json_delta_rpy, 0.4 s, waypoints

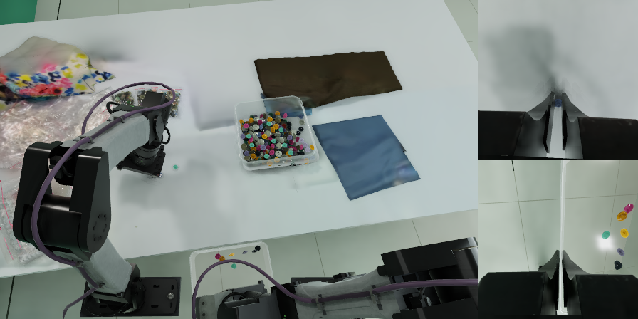R -2 -16 252, 12 47 -87, 98 10 18, 2. L 291 216 302, 2 37 -93, 99 -13 -3, 9. Camera -22 6 1080, 41 -1 -91, 0 -100 2

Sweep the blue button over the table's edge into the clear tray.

{"right": {"position": {"x": 3.0, "y": 0.1, "z": 1.0}, "rotation": {"roll": 0.1, "pitch": -1.3, "yaw": -0.8}, "grip": 0.00}, "left": {"position": {"x": -15.5, "y": -68.4, "z": -0.8}, "rotation": {"roll": -2.1, "pitch": 0.6, "yaw": -11.1}, "grip": 0.12}}
